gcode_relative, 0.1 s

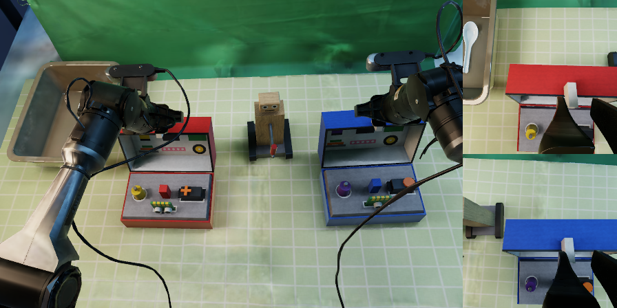R 441 -211 217, 44 3 -90, 7 -100 0, 34. L 424 234 217, 44 1 -90, 1 -100 -1, 34. Camera -2 5 851, 49 10 -87, 5 -100 -8

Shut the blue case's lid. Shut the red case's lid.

T1 G91 G1 X0.0 Y0.1 Z0.6 A0.0 B0.0 C0.0 S34.4
T2 G91 G1 X0.7 Y-0.3 Z-1.0 A0.0 B0.0 C0.0 S34.4
